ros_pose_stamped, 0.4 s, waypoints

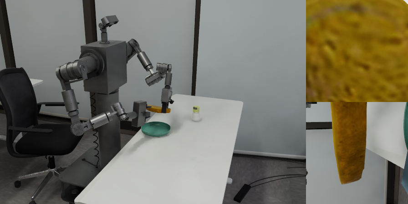R 310 -33 169, 17 96 -21, -4 -21 -98, 56. L 392 67 153, -4 -21 -98, 15 -97 20, 65. Camera 951 -1673 877, -33 88 -34, 94 35 0
right_pose: {position: {x: 0.3101, y: -0.0326, z: 0.1686}, orientation: {x: -0.775, y: 0.066, z: -0.053, w: 0.627}}
right_gripper: {position: 0.0558}
left_pose: {position: {x: 0.3923, y: 0.0665, z: 0.1525}, orientation: {x: 0.992, y: 0.071, z: -0.026, w: 0.104}}
left_gripper: {position: 0.0651}

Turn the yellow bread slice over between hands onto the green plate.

right_pose: {position: {x: 0.3223, y: 0.0388, z: 0.1553}, orientation: {x: -0.775, y: 0.068, z: -0.052, w: 0.626}}
right_gripper: {position: 0.0560}
left_pose: {position: {x: 0.3915, y: 0.0671, z: 0.1508}, orientation: {x: 0.992, y: 0.070, z: -0.026, w: 0.104}}
left_gripper: {position: 0.0633}
